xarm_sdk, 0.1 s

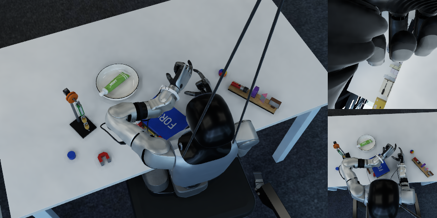R 368 -100 68, 51 84 19, 79 -54 29, 84, tips -30 46 135, -27 149 126, -32 75 77, -47 78 73, -57 80 60. L 347 -29 230, 89 1 -46, 19 -92 33, 75, tips 6 54 136, 3 146 128, 14 82 77, 29 84 75, 42 84 66. Camera -418 243 1305, 49 -14 -86, -28 -96 0
right.set_servo_cartesian([367.7, -100.1, 68.4, 56.9, -70.0, -179.4])
right.set_gripper_position(850)
right.move_thumb(-30.5, 45.9, 135.3)
right.move_index(-27.0, 149.5, 126.0)
right.move_middle(-32.5, 75.1, 77.3)
right.move_ring(-47.2, 77.9, 73.0)
right.move_little(-56.9, 80.5, 59.7)
left.set_servo_cartesian([346.5, -29.2, 229.7, 144.0, -55.4, 42.3])
left.set_gripper_position(752)
left.move_thumb(6.0, 54.3, 135.7)
left.move_index(2.8, 146.2, 128.2)
left.move_middle(14.0, 81.8, 76.6)
left.move_ring(29.1, 83.9, 74.7)
left.move_little(42.4, 84.4, 66.2)

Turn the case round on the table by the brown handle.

right.set_servo_cartesian([367.7, -100.2, 68.6, 56.9, -70.0, -179.4])
left.set_servo_cartesian([328.2, -37.5, 211.5, 156.3, -56.6, 24.1])
left.set_gripper_position(787)
left.move_thumb(6.3, 55.2, 135.7)
left.move_index(2.8, 146.1, 128.2)
